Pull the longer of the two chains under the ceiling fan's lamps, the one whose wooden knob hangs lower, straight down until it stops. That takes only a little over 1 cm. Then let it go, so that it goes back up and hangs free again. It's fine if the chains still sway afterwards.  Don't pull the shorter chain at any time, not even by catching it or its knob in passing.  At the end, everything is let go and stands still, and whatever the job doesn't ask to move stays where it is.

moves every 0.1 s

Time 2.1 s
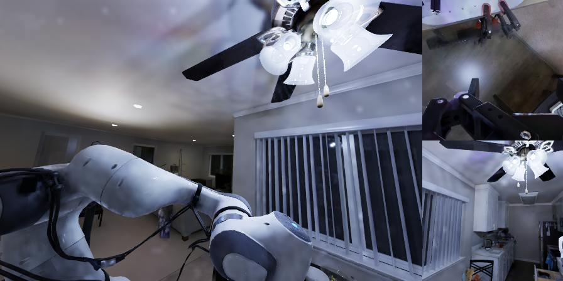C492 R516614338473594521511481598088e417523329

R503493501500500497500
R505486501500500495500
R512466502499500488500
R518448504499500482500
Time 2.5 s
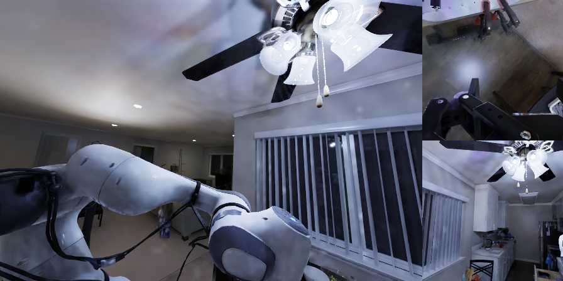C492 R518610338477595521510481598088e415524329

R522432506499501476500
R522424507499501473500
R521422507499502472500
R520422507499502472500
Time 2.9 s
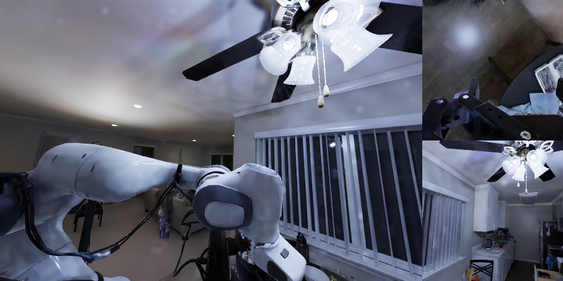C492 R525589339502598520504480598088e404528329

R520424507499503473500
R521425507499503474500
R522426507499502474500
R522426507499502474500
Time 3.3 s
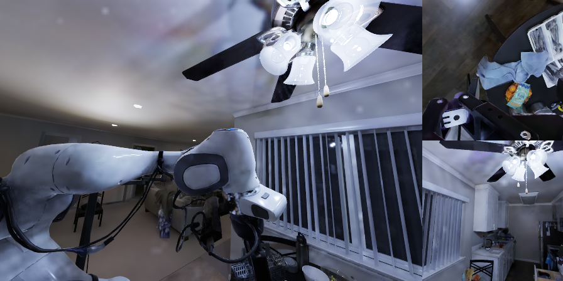C492 R532566341529594518500481598088e396533329

R522426507499502474500
R521425507499502474500
R521425507498502475500
R521425507498502475500
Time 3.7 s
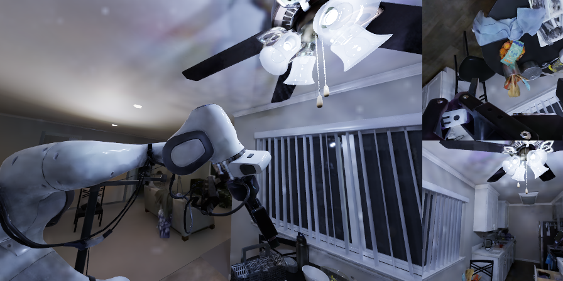C492 R539544343553583517496482598088e392535329

R522425506498502475500
R522426505498502475500
R522426504498502475500
R522426503498502475500
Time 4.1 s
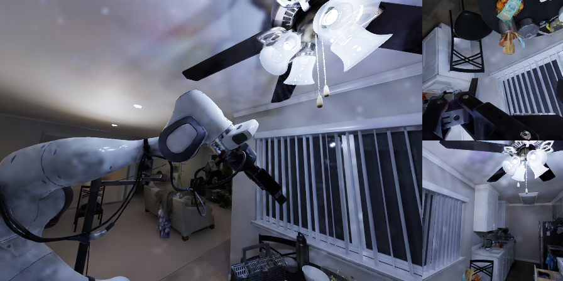C492 R545522344573566516493485599088e392536330

R523426503498502475500
R524426504497502475500
R526426504497501475500
R528426505496501476500
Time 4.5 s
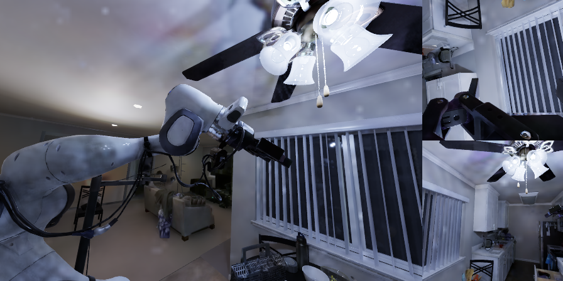C492 R550502346587547514491487599088e392535330

R530426504496501476500
R532425505496501476500
R534425505496501475500
R536426505496501475500
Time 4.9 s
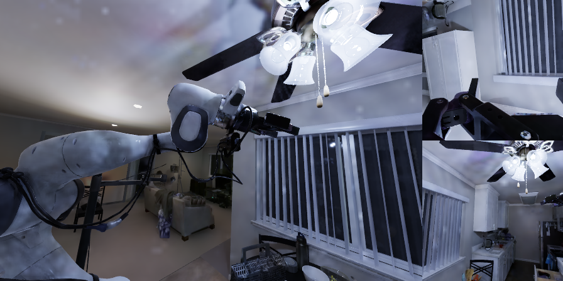C492 R557480347596523513489490599088e398531331

R538428505495501476500
R539429505495501476500
R538438505495501479500
R536446505496501481500
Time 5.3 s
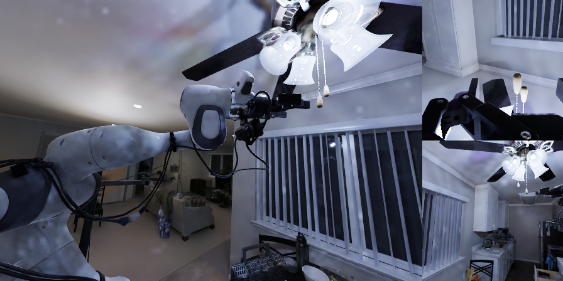C492 R567459348599497511489495599088e409525332

R530459505496501486500
R523469505496501490500
R515480504497501494500
R508486503497501496500
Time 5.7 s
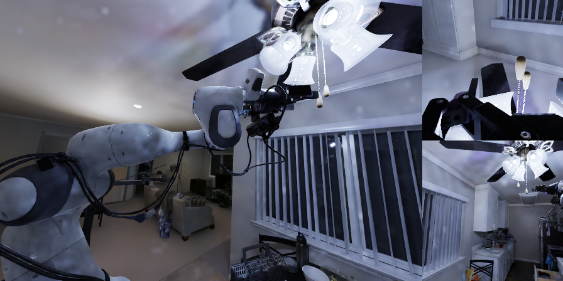C492 R573451349599488511489497599088e417522333

R504491501497501497500
R502493500497501498500
R502495500497501498500
R503496500497501499500
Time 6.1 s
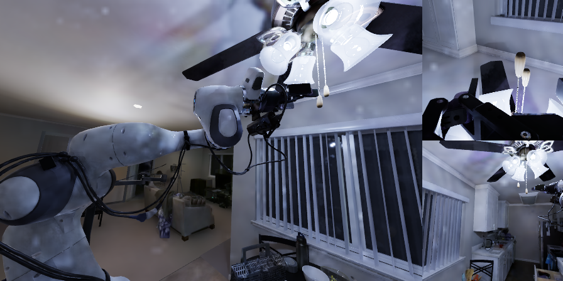C492 R573450349598487511489498599088e418522333

R503497500
R503498500
R502499499
hold
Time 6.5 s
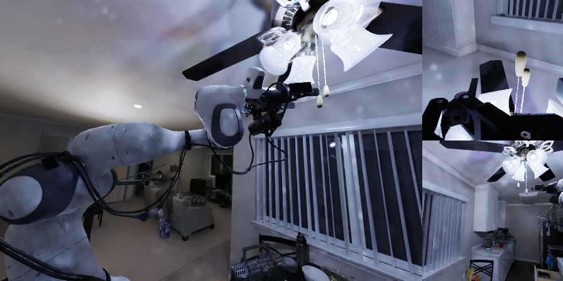C492 R574449349598486511489500599088e419522333

hold
hold
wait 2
R502500502500500499493
R505500503500500499493
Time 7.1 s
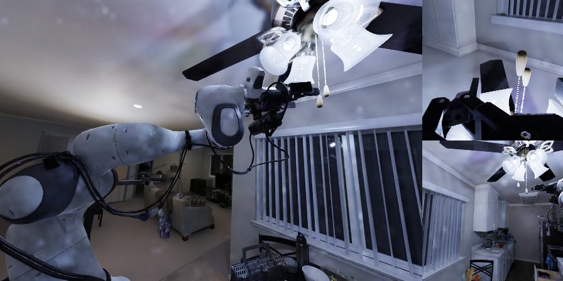C492 R574449349598486510489500599083e420522334

R514501506500500498489
R522501509501500498494
R529500510501500497489
R531498510501500497493
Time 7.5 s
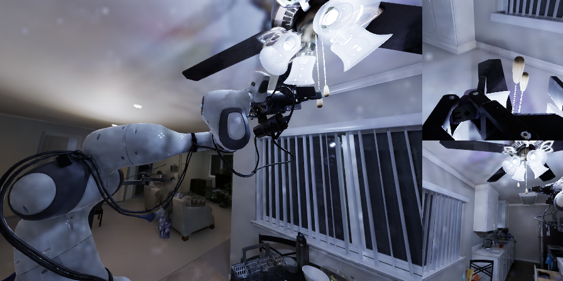C492 R579450352598484511490502599070e424521335

R525497507502500498495
R521495505502500498493
R517494504503499498494
R514493504503499498500
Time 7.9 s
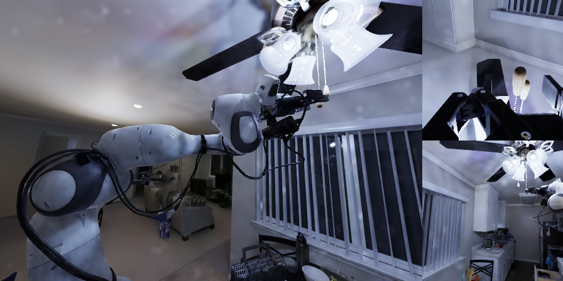C492 R586450353598482510490502599061e430520336

R512495504503499498500
R511495505503499499493
R510496505503499499493
R510495504503499499495
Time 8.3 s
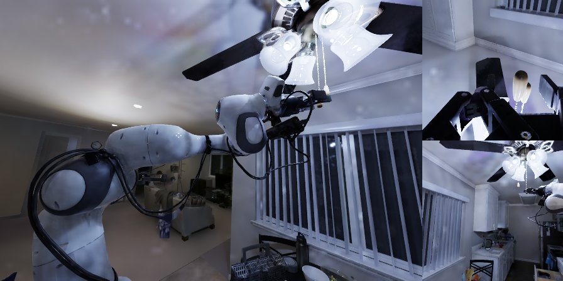C492 R589449354598481511490502599054e434519337

R508496503503500499500
R507496502503500499494
R506497502503500499494
R504497502503499499495
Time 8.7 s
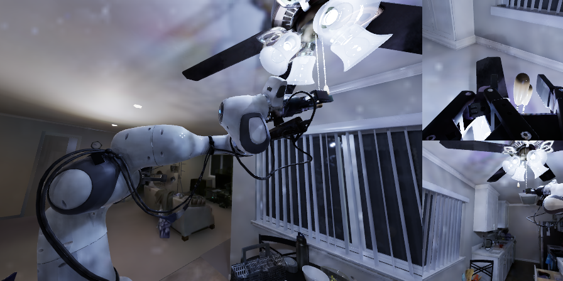C492 R591449354597480510490502599048e436519337

R502498502
R501498502
R500498502
R500498502
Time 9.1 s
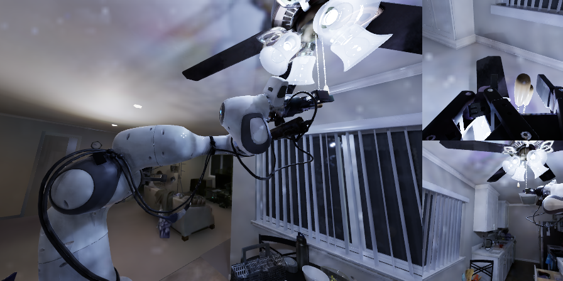C492 R592448354597479510490502599048e437519337

R500499502
hold
hold
hold
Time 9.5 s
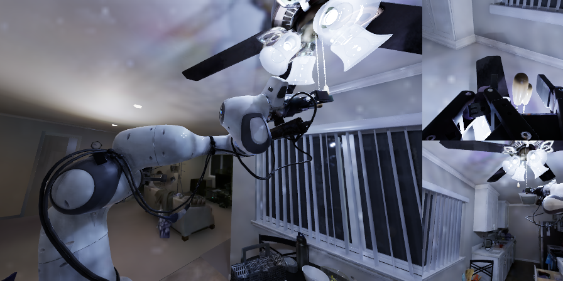C492 R592448355597479511489500599048e437519337

hold
hold
hold
hold
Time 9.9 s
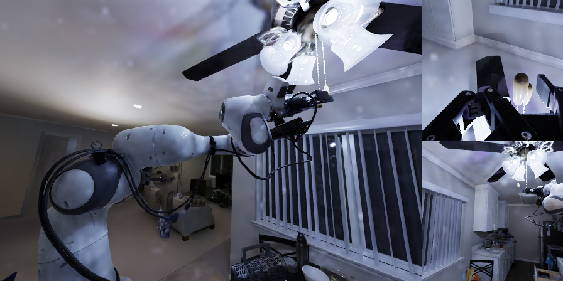C492 R592448355597479511489499599048e437519337

hold
hold
hold
R500500500500500500460
R500500500500500500460
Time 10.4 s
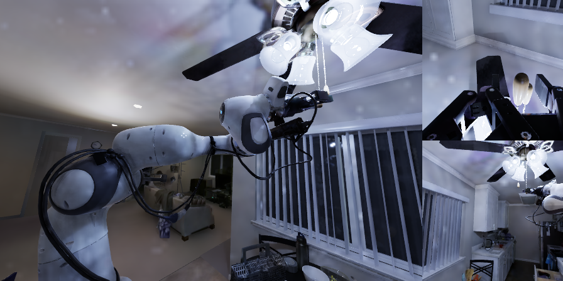C492 R592448355597479511489499599040e437519337

R500500500500500500460
R500500500500500500465
R500501500500500500474
R500501500500500500483
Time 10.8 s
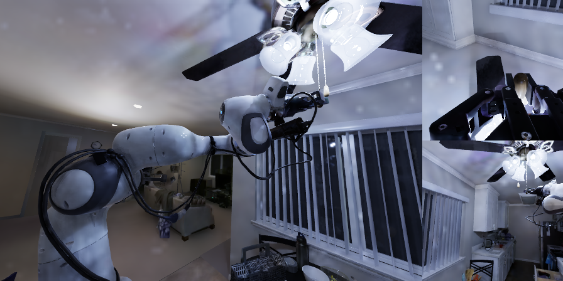C492 R592448355597479511489499599016e437519337

R501507500500500500484
R502513500500500500484
R502520500
R502526500
R503531500
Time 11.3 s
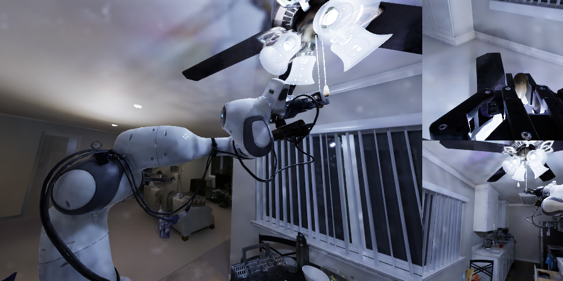C492 R592449355596476511489499599016e438519337

R503530500499500503490
R502530500499500504490
R502530500499501504490
R502530500499501504490
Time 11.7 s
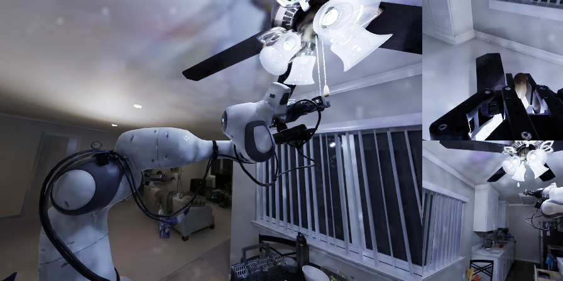C492 R593451355596475511489499599016e438519337

R502532500499501505490
R503535500499501505490
R504538500499501506490
R504539500499501507490
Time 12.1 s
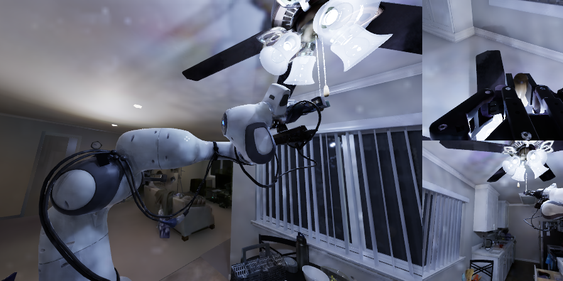C492 R592451355596473511489499599016e438519337

R505539500499501507490
R505539500499501508490
R505539500499501508490
R505539500499501508490
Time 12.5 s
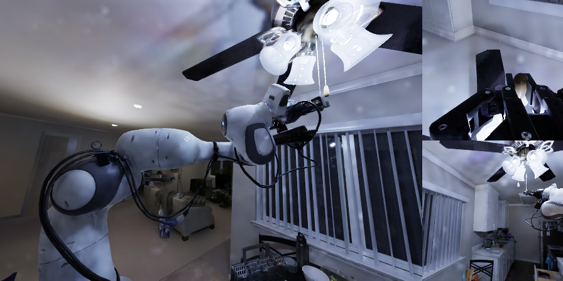C492 R592451355595472511489499599016e438519337

R505539500499501508490
R505539500499501508490
R505539500499501508490
R505539500499501508490
R504529500499501508490
R502520500499501508490
R500510500499501508532
R499500500499501508533
R495501499499501508540
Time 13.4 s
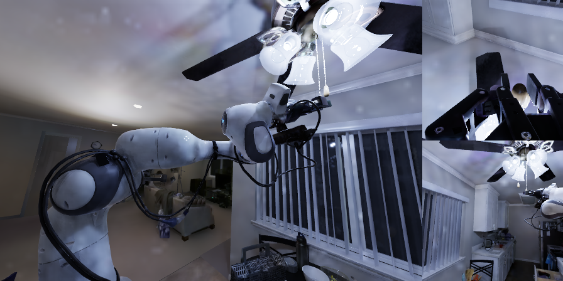C492 R593451355596475511489499599030e437519337

R490501498499501506540
R479504497499501504540
R471507496499501504540
R463512495499501504535
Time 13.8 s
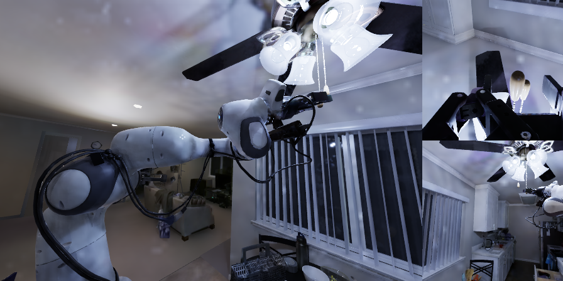C492 R589448355596475511489500599065e434519337

R460516494499501505527
R466517494499500505518
R469519495500500505509
R473519496499500505500
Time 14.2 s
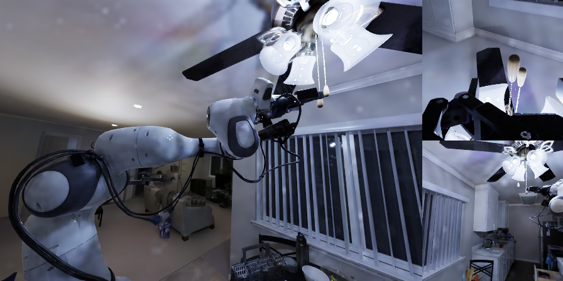C492 R581448354596475511489500599088e427520336

R476519496499501505500
R480517497499500505500
R482516497499500505500
R484515497499500505500
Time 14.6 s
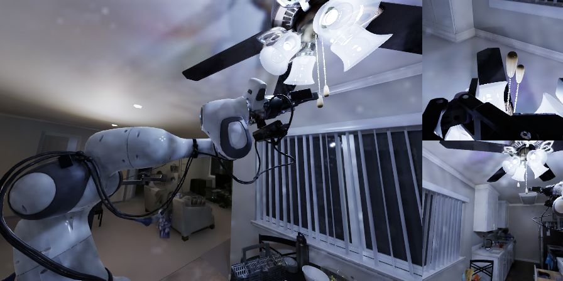C492 R576450353596475511489499599088e422521335

R484515498499501505500
R485514498499501504500
R485514499499501504500
R486514499499501504500
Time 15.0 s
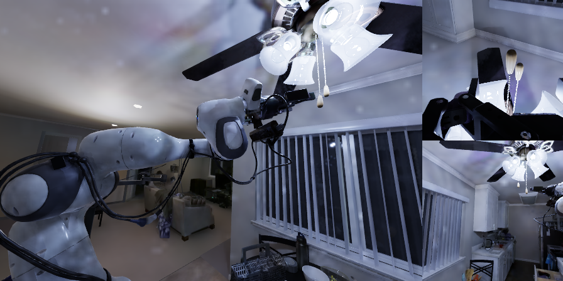C492 R573450353596475511489499599088e419522335

R489513499499501504500
R491513499499501504500
R493512499499500504500
R494512499499500504500
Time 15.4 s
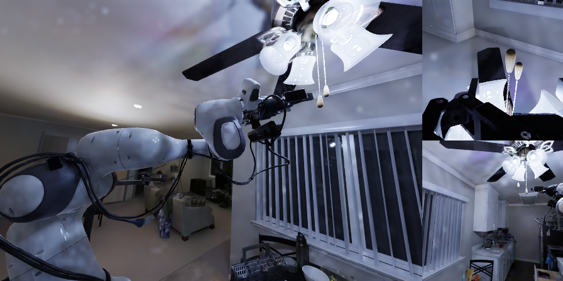C492 R572451352596476511489500599088e418522335

R495512499499500504500
R495511499499501504500
R495509500499501503500
R495506500
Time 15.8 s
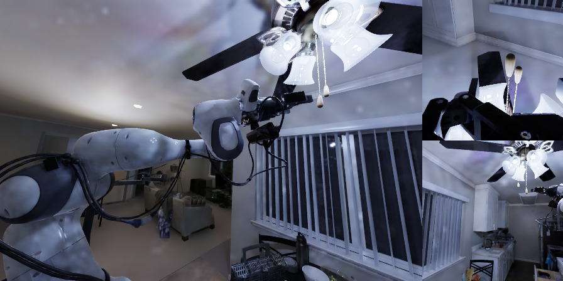C492 R571453352597478511489500599088e416523335

R497504500
R499502500
hold
R502499500
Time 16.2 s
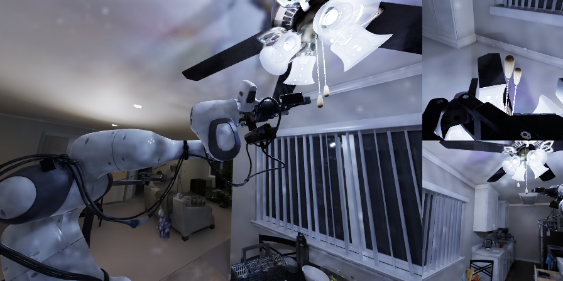C492 R570454352597479510489500599088e415523335

R502499500
R502498500
R502498500
R502498500
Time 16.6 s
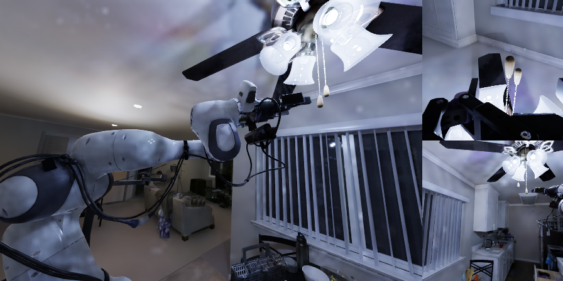C492 R571454352597479510490500599088e415523336

R502498500
R502498500
R502498500
R502498500
R502498500
R501497500
R501497500
R500497500
R500498500
hold
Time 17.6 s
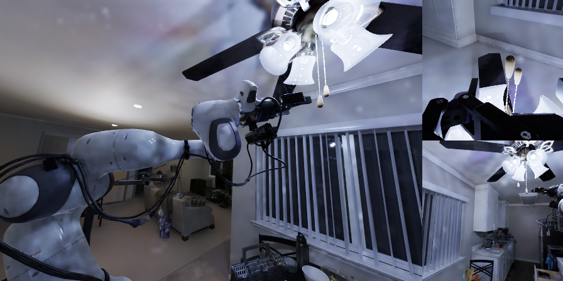C492 R571454352597479510490500599088e415523336

hold
hold
hold
hold
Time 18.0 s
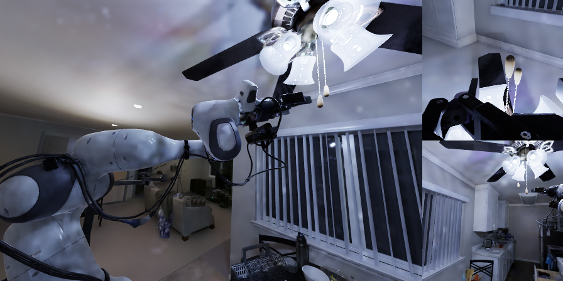C492 R571454352597479510490500599088e415523336

done
